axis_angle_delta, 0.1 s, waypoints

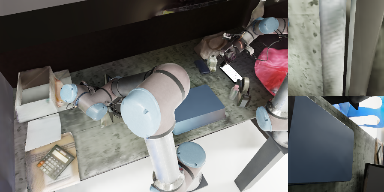R 439 -106 218, -16 83 -53, -10 52 85, 88. L 483 525 152, 43 -56 -71, 14 82 -56, 38. Camera -323 623 1045, 62 -23 -75, -35 -94 0

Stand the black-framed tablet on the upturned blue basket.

right position: 0.1 0.0 0.0; rotation: 0.02 -0.88 -0.47 0.2; gripper: 8.7
left position: -0.7 -1.9 1.0; rotation: -0.74 -0.57 -0.36 0.4; gripper: 0.0
